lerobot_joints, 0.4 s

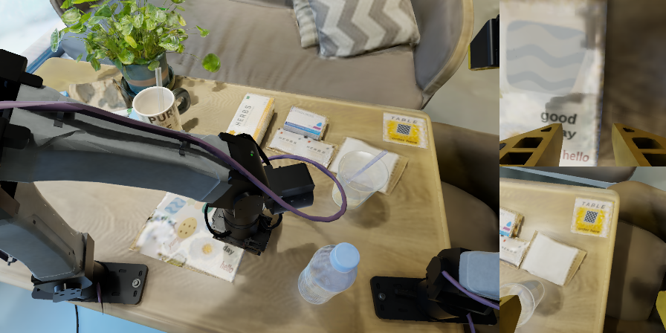R joints -13 77 97 -85 -6 -10, 268 -352 300, 45 1 -89, -1 -100 -2, 94. L joints -73 101 62 -53 0 -56, 85 32 28, -1 3 -100, -29 -96 -3, 34. Camera -82 0 551, 54 4 -84, 5 -100 -2
{"right_j1.pos": -12.9, "right_j2.pos": 76.5, "right_j3.pos": 97.0, "right_j4.pos": -84.6, "right_j5.pos": -6.3, "right_j6.pos": -10.3, "right_grip.pos": 100, "left_j1.pos": -72.7, "left_j2.pos": 100.9, "left_j3.pos": 62.1, "left_j4.pos": -53.1, "left_j5.pos": 0.0, "left_j6.pos": -55.8, "left_grip.pos": 36}

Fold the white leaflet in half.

{"right_j1.pos": -12.9, "right_j2.pos": 76.5, "right_j3.pos": 97.0, "right_j4.pos": -84.6, "right_j5.pos": -6.3, "right_j6.pos": -10.3, "right_grip.pos": 100, "left_j1.pos": -73.3, "left_j2.pos": 102.9, "left_j3.pos": 58.7, "left_j4.pos": -47.0, "left_j5.pos": 0.4, "left_j6.pos": -55.7, "left_grip.pos": 36}
